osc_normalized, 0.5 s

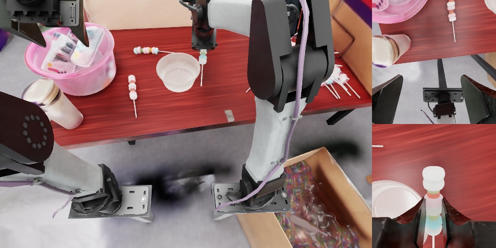R 485 -87 120, 68 -12 -73, -12 -99 5, 21. L 279 241 308, 45 1 -89, 0 -100 -1, 87. Camera -83 -3 566, 50 -3 -87, -3 -100 1

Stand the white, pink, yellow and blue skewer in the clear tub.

[0.097, 0.186, 0.075, -0.046, -0.195, -0.042, 0.56, 0.000, 0.000, 0.000, 0.000, 0.000, 0.000, -1.00]
